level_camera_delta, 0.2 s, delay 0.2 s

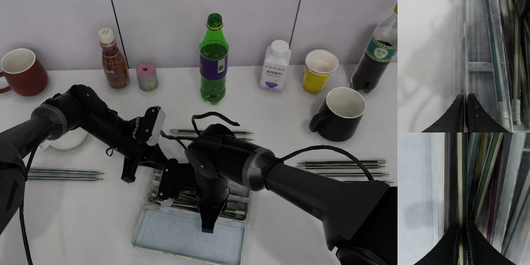R 16 685 275, 1 100 -1, 14 1 99, 6. L -81 684 367, 65 75 -15, -20 -2 -98, 2. Camera 713, -1 84 55, 100 1 0

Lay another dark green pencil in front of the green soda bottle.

R499491501500500500494 L500500500500500500498
